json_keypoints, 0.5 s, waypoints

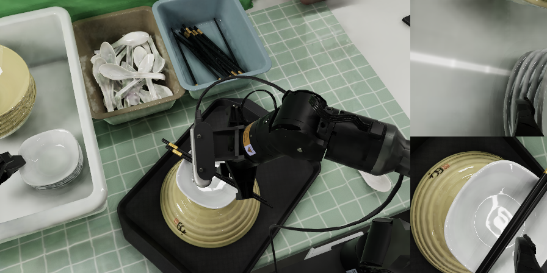R 217 -73 199, 28 30 -91, 95 -20 23, 27. L 391 317 77, 55 -44 -71, 5 -83 55, 20. Camera 7 21 749, 43 -14 -89, -31 -95 0
{"right": {"points": [184.1, -108.6, 308.6, 195.1, -68.3, 193.7, 239.8, -77.7, 204.2]}, "left": {"points": [325.1, 369.8, 162.4, 391.7, 300.2, 88.1, 389.7, 333.5, 65.9]}}

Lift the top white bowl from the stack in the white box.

{"right": {"points": [182.3, -110.3, 311.5, 193.6, -68.8, 197.0, 239.0, -78.0, 208.0]}, "left": {"points": [324.9, 367.8, 161.6, 390.2, 296.9, 87.4, 388.6, 329.6, 65.3]}}
